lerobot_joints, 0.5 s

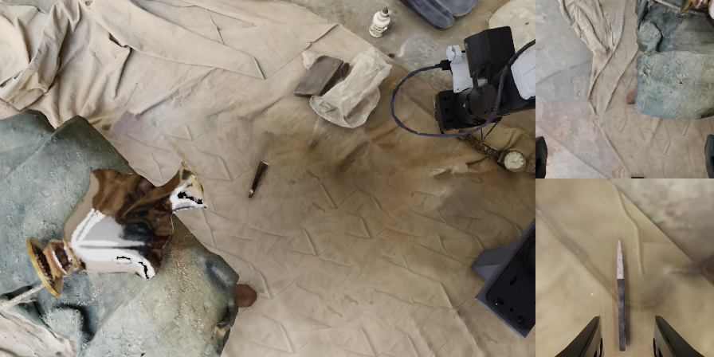R joints -38 126 34 15 0 2, 228 -423 44, 19 -14 -97, -64 -77 -2, 33. L joints 14 77 98 -84 6 11, 274 301 494, 46 1 -89, 3 -100 0, 98. Camera 268 41 888, 15 -17 -97, -75 -66 0
{"right_j1.pos": -37.6, "right_j2.pos": 125.5, "right_j3.pos": 34.4, "right_j4.pos": 14.7, "right_j5.pos": -0.1, "right_j6.pos": 2.4, "right_grip.pos": 33, "left_j1.pos": 13.9, "left_j2.pos": 76.9, "left_j3.pos": 97.6, "left_j4.pos": -84.0, "left_j5.pos": 5.9, "left_j6.pos": 11.0, "left_grip.pos": 100}

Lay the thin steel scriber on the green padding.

{"right_j1.pos": -36.8, "right_j2.pos": 130.0, "right_j3.pos": 35.2, "right_j4.pos": 18.1, "right_j5.pos": 0.3, "right_j6.pos": 2.7, "right_grip.pos": 32, "left_j1.pos": 13.9, "left_j2.pos": 76.9, "left_j3.pos": 97.6, "left_j4.pos": -84.0, "left_j5.pos": 5.9, "left_j6.pos": 11.0, "left_grip.pos": 100}
